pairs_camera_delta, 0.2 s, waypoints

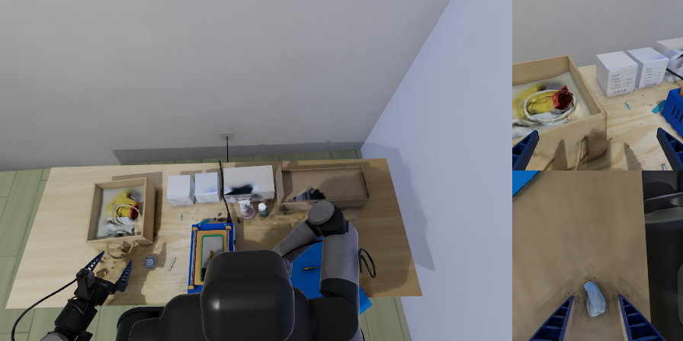R 6 441 1104, 0 46 89, -10 89 -45, 38. L -474 301 982, 27 -71 65, 96 23 -15, 101. Camera 1205, -1 -45 -89

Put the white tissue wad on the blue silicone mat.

R: position x=+1 y=+2 z=+5 rotation rx=+0.1 ry=+0.2 rz=+0.0 grip=+1
